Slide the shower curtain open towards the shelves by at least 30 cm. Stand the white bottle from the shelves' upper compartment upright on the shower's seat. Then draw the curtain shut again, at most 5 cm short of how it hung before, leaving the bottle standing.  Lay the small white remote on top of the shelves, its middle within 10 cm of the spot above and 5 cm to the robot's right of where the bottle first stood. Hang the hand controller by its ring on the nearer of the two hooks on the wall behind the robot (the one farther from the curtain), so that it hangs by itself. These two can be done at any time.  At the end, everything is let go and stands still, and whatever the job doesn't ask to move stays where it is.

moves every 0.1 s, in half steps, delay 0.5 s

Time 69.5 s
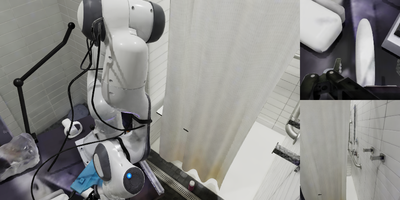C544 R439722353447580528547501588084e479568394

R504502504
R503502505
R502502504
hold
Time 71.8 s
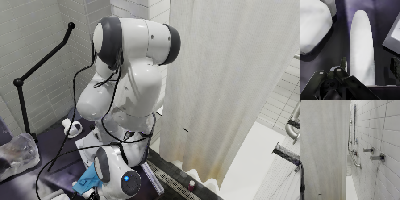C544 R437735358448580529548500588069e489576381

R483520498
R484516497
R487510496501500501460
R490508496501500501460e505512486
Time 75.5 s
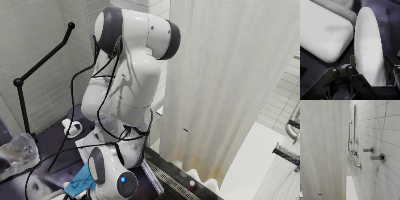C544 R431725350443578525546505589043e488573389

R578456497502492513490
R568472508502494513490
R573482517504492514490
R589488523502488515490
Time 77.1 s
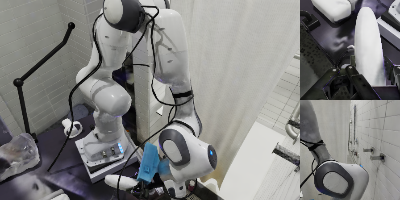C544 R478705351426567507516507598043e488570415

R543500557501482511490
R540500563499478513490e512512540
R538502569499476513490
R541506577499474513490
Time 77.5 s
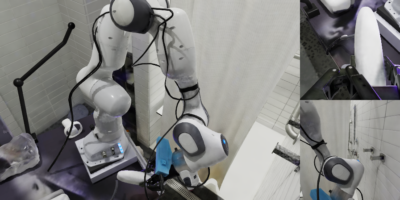C544 R488707358424565500504504600043e490571418

R540508587498470511490
R538510590498468511490
R530508586496468510490
R523508588496468510490
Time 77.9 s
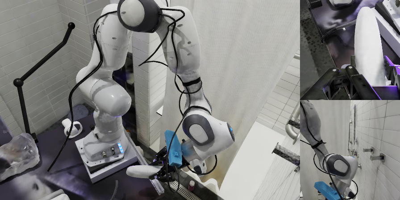C544 R496709366422563492491502600043e492573422

R519510590496468510490
R516508584495470509490
R513510587493468507490
R509512589495468506490
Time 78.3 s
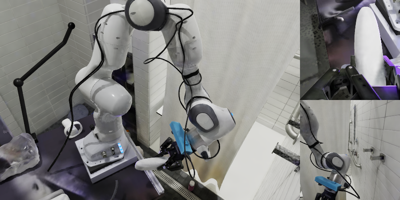C544 R503712378423561479473499596043e493574428

R506512583495470506490
R503516586495468503490
R501518589496468502490
R499518582496470502490
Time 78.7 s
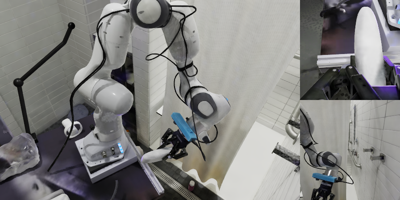C544 R507716390427558466455496589043e493576436

R496520585497468500490
R493522585497466497490
R493520580497470497490
R488520583497468497490
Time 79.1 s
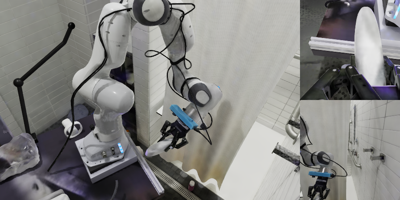C544 R508719402432557453440494579043e491578443

R485520586497466497490
R485520580498468496490e471508533
R480520582498468496490e468508533
R480518582498466496490
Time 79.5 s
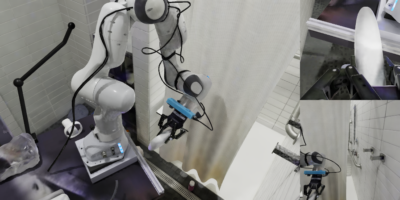C544 R508722414442557442426492567043e487580449

R484514575498466496490
R483514576500464494490
R482514578500462494490
R483512573500464494490
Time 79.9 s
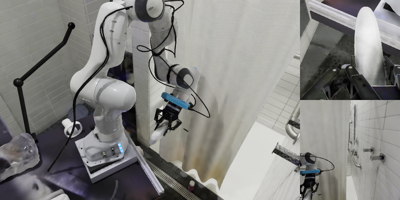C544 R506727427452558434415490552043e483582455

R480510576500462494490
R479510578500462494490
R480510576500462494490
R478510579501462493490
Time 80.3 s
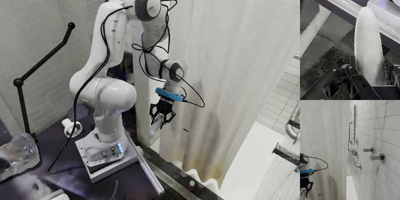C544 R503730440463560429408487537043e479584460

R476510581501462493490
R476508581503464494490
R474506584503464494490
R475504585503464494490
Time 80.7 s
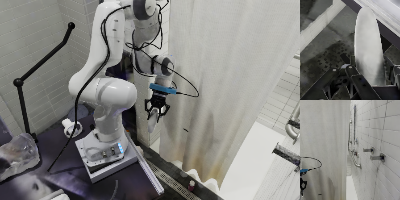C544 R498733452476562425403485519043e474585464

R474504586504462496490
R485500562501472496490
R482498562501472496490
R481498566501470499490
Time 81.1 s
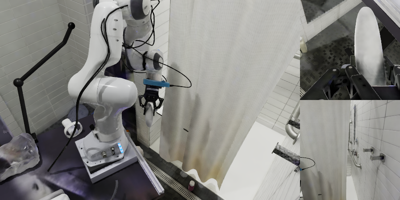C544 R493736464489564424401484500043e469587468

R476496578503466500490e474512514
R481494561501472499490e479508511
R478492564501472499490
R477488568501470499490
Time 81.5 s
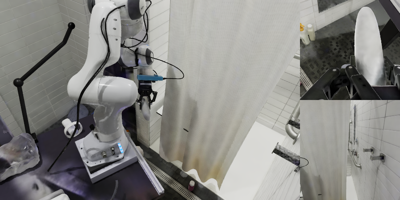C544 R488738476501567426403484484043e464589471

R473488578501466499490
R478486561500472497490
R474484562500470497490
R473484567500468497490
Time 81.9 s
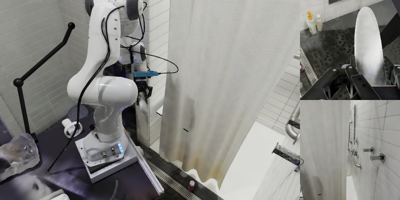C544 R484739487509570429406482471043e462591473

R469482577501464499490
R478482561500472497490
R474480562500472497490
R473478567500470497490
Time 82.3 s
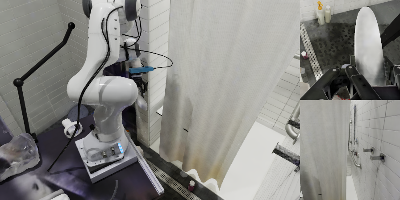C544 R479740497517573433411482458043e459592474

R468478578501466499490
R475478561500472497490
R472476564500470497490
R471476568501468499490
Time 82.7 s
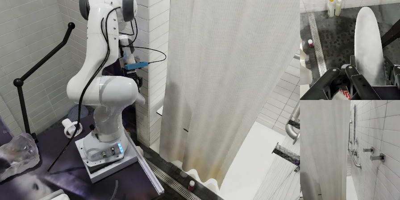C544 R473740508524575439418482445043e455594476

R466474577503466500490
R474476560500472497490
R471474563503472497490
R468472568503470497490
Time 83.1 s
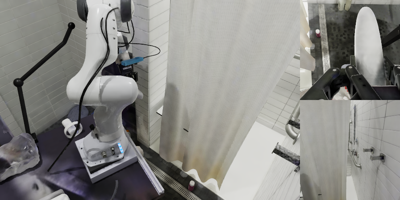C544 R468739518530578445427481434043e452596477

R462470579504466498490
R471474563503472497490
R470472564503472497490
R468472568503470497490
